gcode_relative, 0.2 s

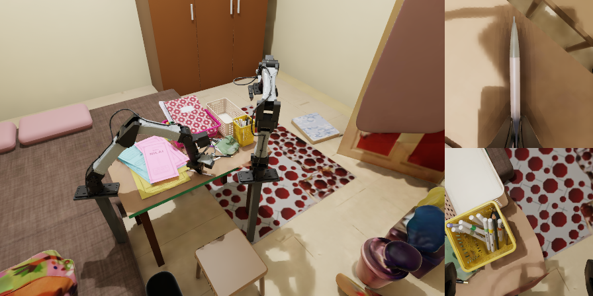R 273 -449 300, 47 1 -88, -1 -100 -1, 98. L 54 -106 14, -10 -23 -97, -90 43 -1, 6. Camera -866 -114 951, 76 -9 -65, -12 -99 0

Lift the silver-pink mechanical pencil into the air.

T2 G91 G1 X-0.4 Y0.1 Z0.1 A-0.1 B0.1 C0.2 S1.8
